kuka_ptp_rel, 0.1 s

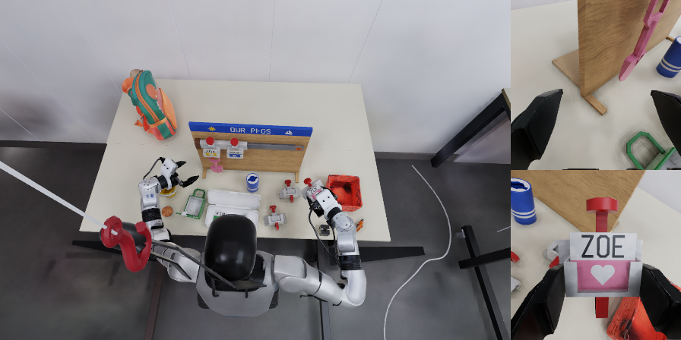R joints 18 -65 -32 -23 45 24 33, 283 -253 145, 80 42 -43, 56 -79 27, 56. L joints -39 48 10 31 -19 21 -68, 376 220 105, 63 -70 -35, -72 -69 9, 81. Camera -107 -45 1069, 46 1 -89, 4 -100 1

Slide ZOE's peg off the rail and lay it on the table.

R: PTP_REL {A1 1.09, A2 -2.19, A3 -0.36, A4 -0.10, A5 -0.78, A6 0.72, A7 2.18}
R: GRIP(15.7)
